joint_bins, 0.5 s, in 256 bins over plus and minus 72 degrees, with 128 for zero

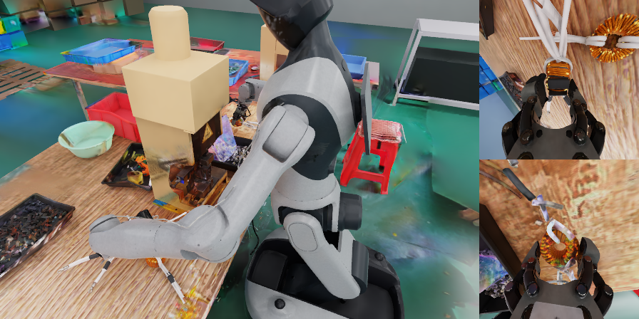R joints -69 -45 87 -68 -47 2 65, 437 -543 67, 33 -9 -94, -25 -97 1, 74. L joints 53 -32 -48 -65 141 -31 43, 465 422 105, 37 -39 -85, -77 39 -51, 39. Camera -109 819 951, 28 -73 -63, -93 -37 1

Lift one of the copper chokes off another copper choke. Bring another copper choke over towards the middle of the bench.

109 136 141 116 137 123 129 69 140 134 119 115 114 122 110 0
